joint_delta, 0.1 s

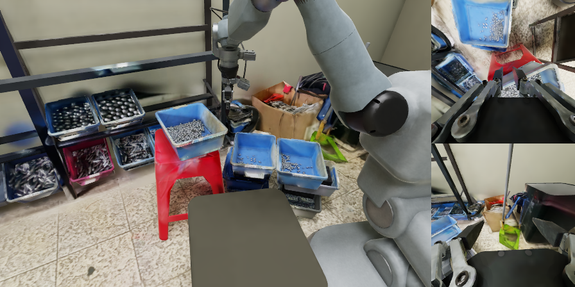R joints -100 61 70 135 41 -33 -24, 420 -320 523, 92 28 -28, 29 -96 0, 101. L joints 80 55 -17 -94 -47 -18 61, 400 464 527, -1 1 -100, -98 20 1, 21. Camera -426 630 984, 80 -11 -59, -14 -99 0

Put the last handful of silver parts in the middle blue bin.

L431456573526565406511501
